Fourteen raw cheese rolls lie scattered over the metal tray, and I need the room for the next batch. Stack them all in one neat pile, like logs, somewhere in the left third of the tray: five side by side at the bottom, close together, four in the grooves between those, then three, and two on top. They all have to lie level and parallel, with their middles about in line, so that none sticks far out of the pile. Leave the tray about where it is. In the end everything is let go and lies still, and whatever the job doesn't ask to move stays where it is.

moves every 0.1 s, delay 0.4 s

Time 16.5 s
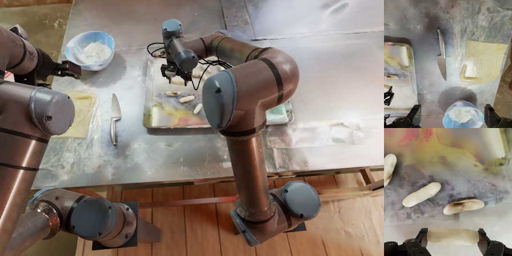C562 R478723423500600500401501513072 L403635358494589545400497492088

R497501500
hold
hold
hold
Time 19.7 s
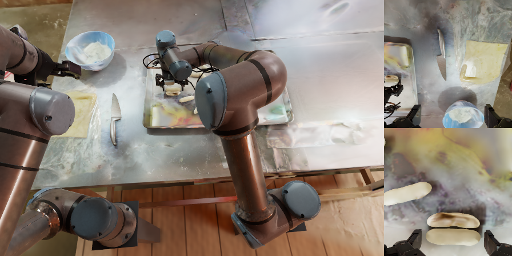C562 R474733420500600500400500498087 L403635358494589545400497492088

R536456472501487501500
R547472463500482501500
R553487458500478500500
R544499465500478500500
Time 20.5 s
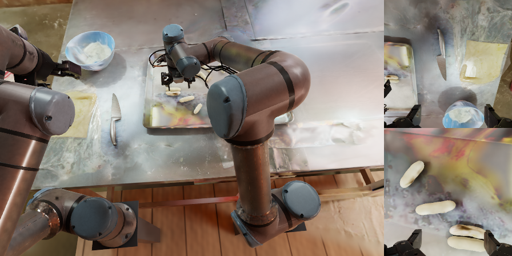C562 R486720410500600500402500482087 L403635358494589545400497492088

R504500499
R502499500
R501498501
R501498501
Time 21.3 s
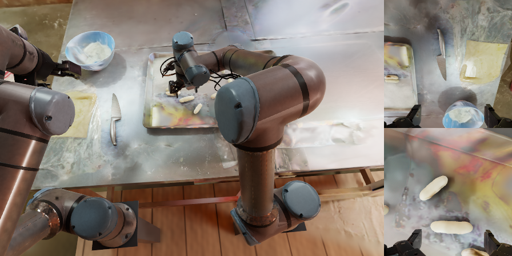C562 R491722406500600500405500469087 L403635358494589545400497492088

hold
R500504500
R500507500
R500516500499501499500
R500525500
R500530499
R500531499
R500527498
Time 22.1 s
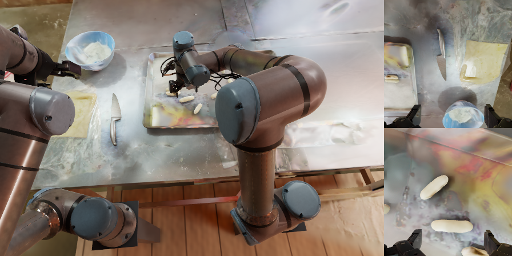C562 R491722406499600501405500469087 L403635358494589545400497492088

R500523498
R500516498
R500511498
R500507499
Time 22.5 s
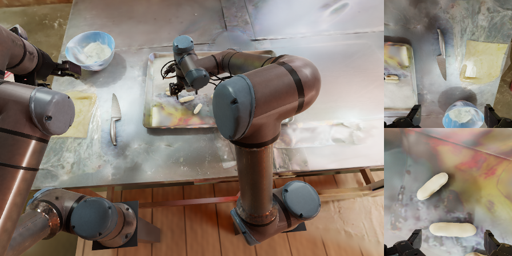C562 R491728406500600500405500470087 L403635358494589545400497492088

R500505499
R500503499
R500502499
hold
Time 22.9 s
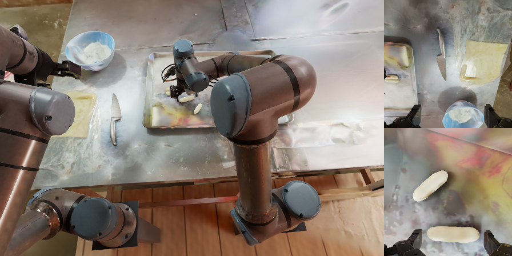C562 R491732406500600500405500470087 L403635358494589545400497492088

hold
hold
hold
R500499500500501500460
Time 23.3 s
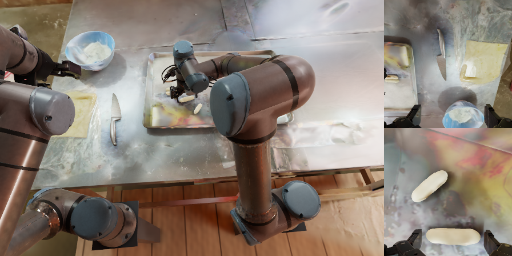C562 R491733406500600500405500470087 L403635358494589545400497492088

R500499500500501500460
R500499500500501500460
hold
R500498500500500500460
R500498500500500500460
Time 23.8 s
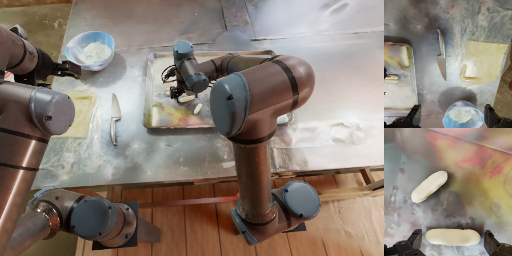C562 R491733406500600500405500470086 L403635358494589545400497492088

R500492500500500500460
R500485501
R495471508501501500490
R489459515501503500490
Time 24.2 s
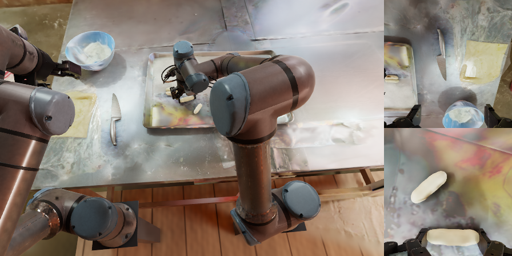C562 R491733406500600499404500470072 L403635358494589545400497492088

R474464537501508500490
R460472557501512500490
R453486566500517500490
R452500568500520500490
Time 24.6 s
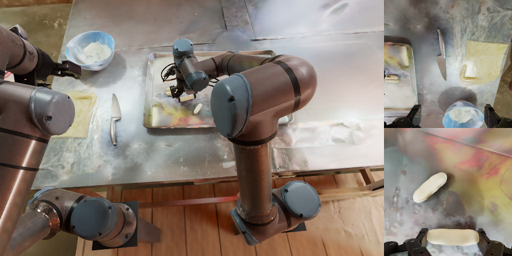C562 R491728406500600499404500471071 L403635358494589545400497492088

R460508556500520500490
R469513543500519500490
R480512527500514500490
R488509516500509500490
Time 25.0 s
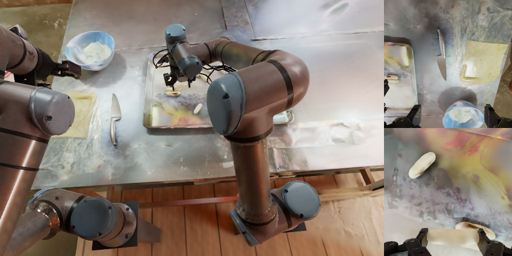C562 R481722421500600500401500484071 L403635358494589545400497492088

R493506508500505500490
R497504504
R498503502
R499503501
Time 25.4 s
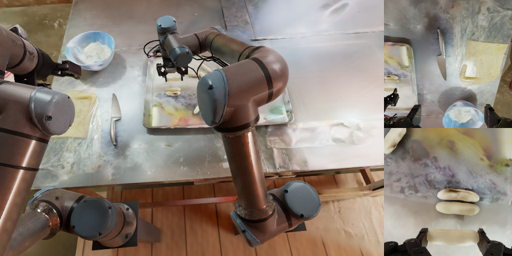C562 R475724429500600500400501496071 L403635358494589545400497492088

R499502501
hold
hold
hold
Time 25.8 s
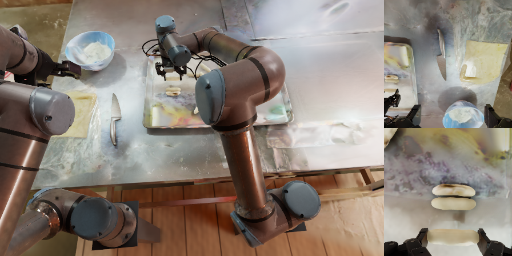C562 R474725430501600500400501498071 L403635358494589545400497492088

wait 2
R500501496
R501502493
R501507488
R501510485
R501513486
R501516488
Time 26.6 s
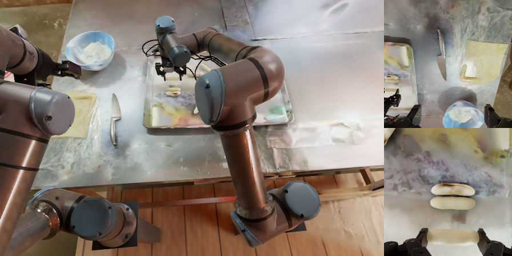C562 R474726430501600500400501498071 L403635358494589545400497492088

R501515491
R500514494
R500511496
R500510496
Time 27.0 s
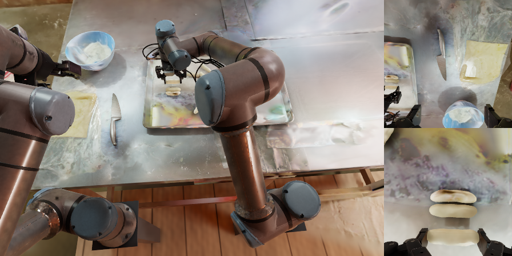C562 R474728427501600500400501498071 L403635358494589545400497492088

R501508497
R501505498
R501503498
R501502499
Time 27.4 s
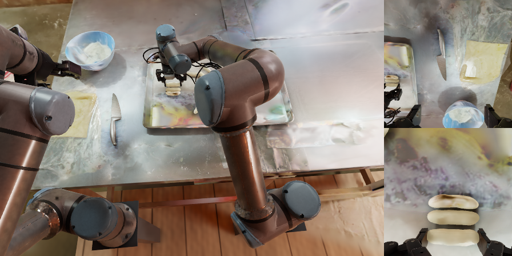C562 R474731426500600500400500498071 L403635358494589545400497492088

hold
hold
R500501499500500500516
R500500499500500500516
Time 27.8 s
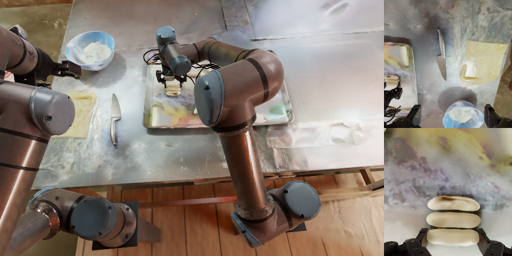C562 R474732425500600500400500498071 L403635358494589545400497492088

R500500500500500500516
R500499500500500500516
R500493500500500500512
R500486500
R505471498500502500500
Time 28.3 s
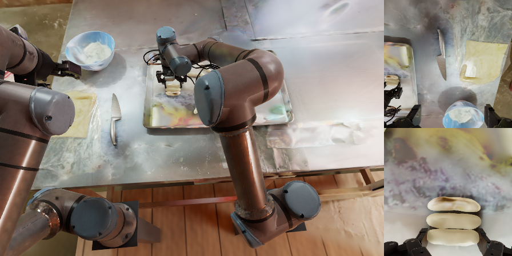C562 R474733425500600500400500498075 L403635358494589545400497492088

R510455496500503501500
R534454484500509501500
R557457473500514501500
R580469461500520500500
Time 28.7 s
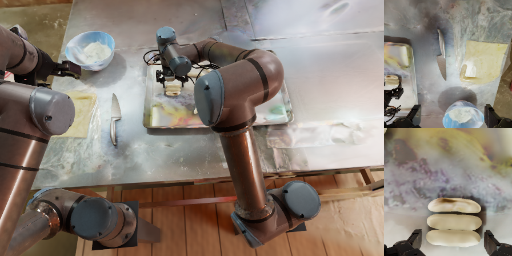C562 R475730425501600500400501498087 L403635358494589545400497492088

R595478454500525500500
R603488449501529500500
R608494446501531500500
R608500446501533500500
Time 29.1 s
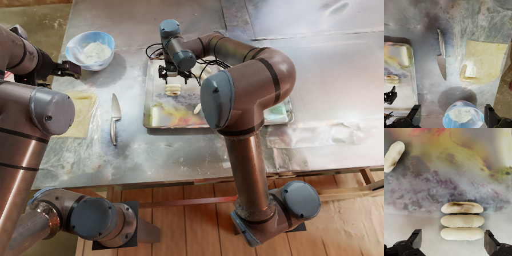C562 R483721420500600499400500506087 L403635358494589545400497492088

R607503446501534500500
R596506451500533500500
R585507456500531500500
R566508466500528500500
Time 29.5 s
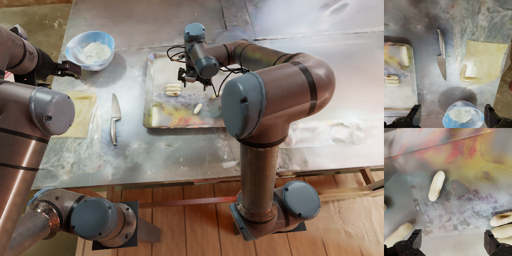C562 R508718408500600500404500529087 L403635358494589545400497492088

R549508475500524500500
R531506484501517500500
R518504491501511500500
R510502496501506500500
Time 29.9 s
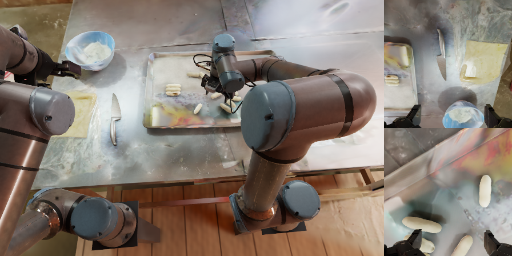C562 R530720396500600500416500554087 L403635358494589545400497492088

R505500499500503500500
R503499500
R502499501
hold
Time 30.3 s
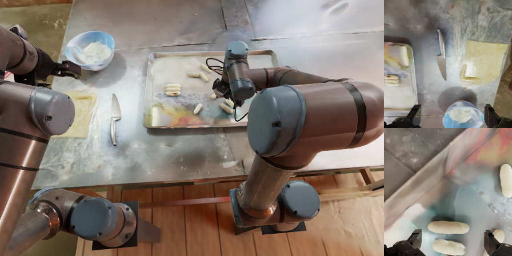C562 R538722392500600500424500565087 L403635358494589545400497492088

hold
hold
hold
hold
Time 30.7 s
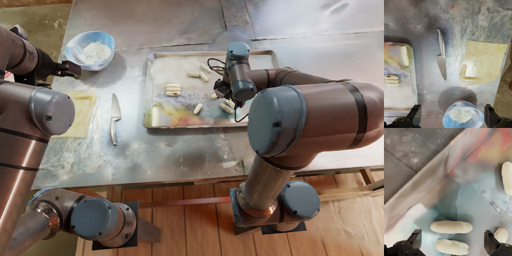C562 R538722392500600500425500566087 L403635358494589545400497492088

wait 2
R500504499
R500507499
R500516499
R500525498
R500529498500499500500
R500530498
R500526498
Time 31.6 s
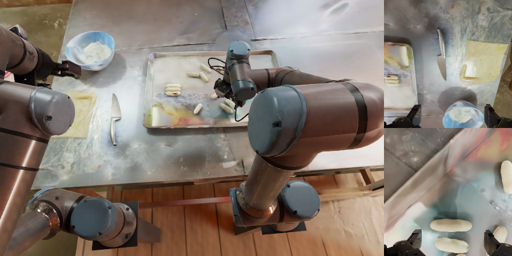C562 R538722393500600500425500566087 L403635358494589545400497492088

R500522499
R500515499
R500510499
R500506499
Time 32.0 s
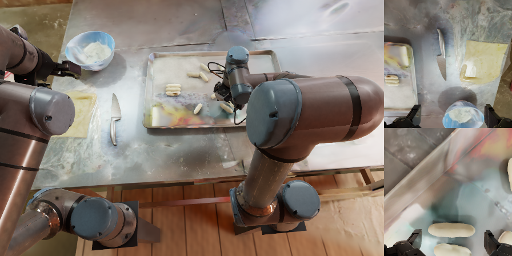C562 R538729393500600500424500565087 L403635358494589545400497492088

R500504498
R500503498
R500502499
R500502499
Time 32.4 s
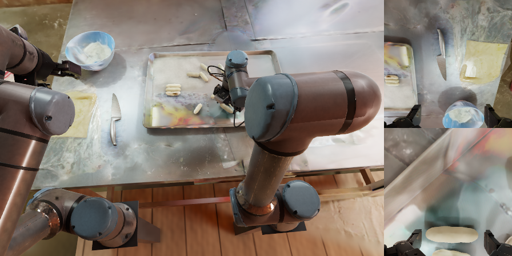C562 R538732393500600500424500565087 L403635358494589545400497492088

hold
hold
hold
hold
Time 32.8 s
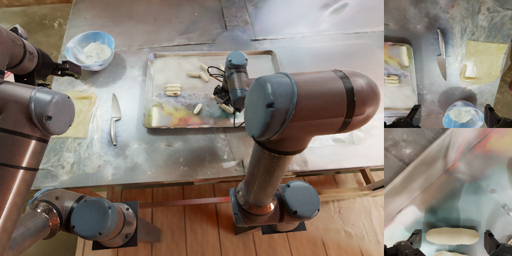C562 R538732392500600500424500565087 L403635358494589545400497492088

hold
R500499500500499500460
R500499500500499500460
R500499500500499500460
hold
R500499500500500500460
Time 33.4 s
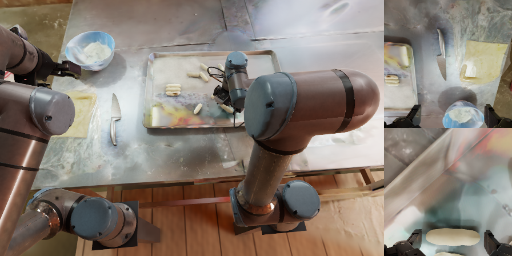C562 R538733392500600500424500565087 L403635358494589545400497492088

R500499500500500500460
R500492500500500500460
R500486501
R491473507500499500490
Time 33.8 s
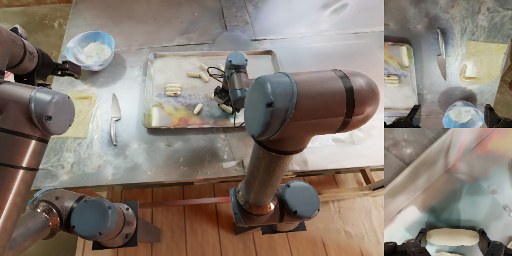C562 R538732392500600500423500564072 L403635358494589545400497492088

R482463513500497500490
R458465528500492500490
R437470542501487500490
R418480554501481500490
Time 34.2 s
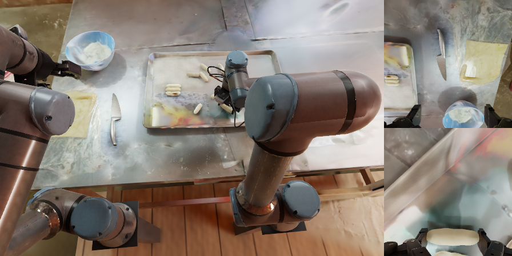C562 R538730392500600500423500564072 L403635358494589545400497492088

R405489562500476500490
R398496566500472500490
R394501568500469500490
R393505568500468500490
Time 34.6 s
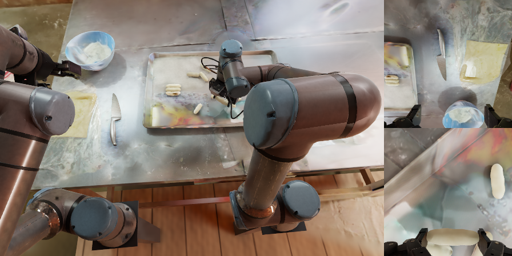C562 R525722402500600500417500556072 L403635358494589545400497492088

R394508567500467500490
R404510560500468500490
R414511554500470500490
R434512541500474500490
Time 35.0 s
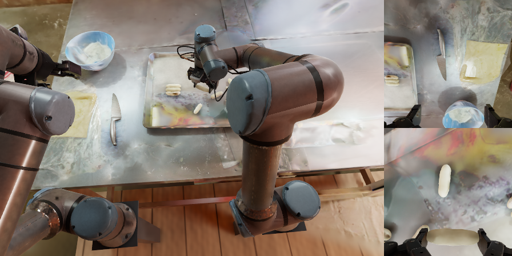C562 R504721416500600500407500538072 L403635358494589545400497492088

R450512531500477500490
R468510519500484500490
R481508511500489500490
R490506506500494500490
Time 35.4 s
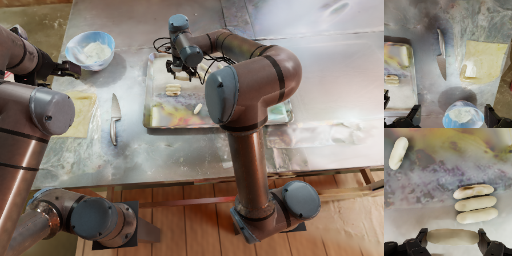C562 R480723432500600500401500510072 L403635358494589545400497492088

R495504503500497500490
R498503501
R499503500
R499503500
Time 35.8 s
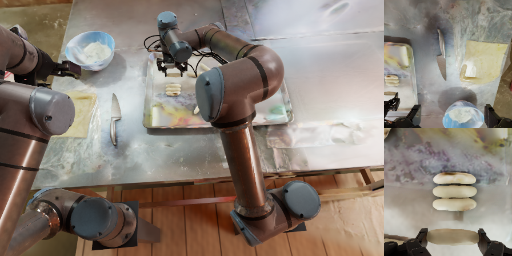C562 R475724436500600500400500499072 L403635358494589545400497492088

R499502500
hold
hold
hold
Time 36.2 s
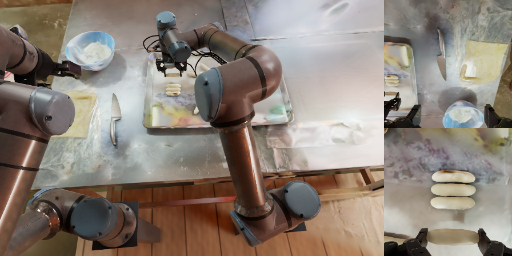C562 R474725436500600500400500498072 L403635358494589545400497492088

hold
R501500496
R501502493
R501506488
R501510485
R501513486
R501516488
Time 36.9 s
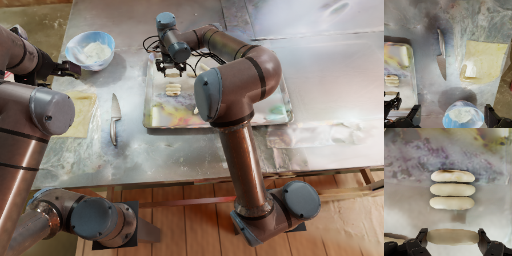C562 R474725436500600500400500498072 L403635358494589545400497492088

R501515491
R501514494500501500490
R501511495
R501509496
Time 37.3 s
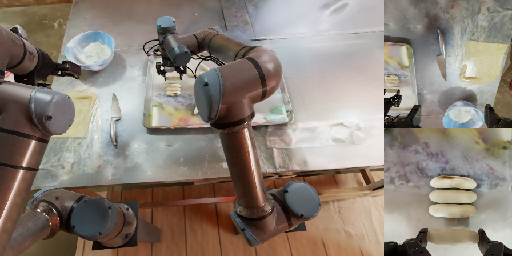C562 R474728432500600500400500498072 L403635358494589545400497492088

R501507497
R500505498
R500503498
R500502499
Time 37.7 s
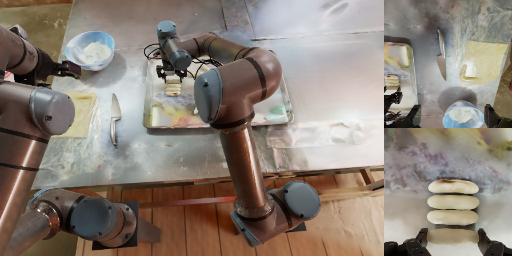C562 R474731431500600501400500499072 L403635358494589545400497492088

hold
hold
hold
hold
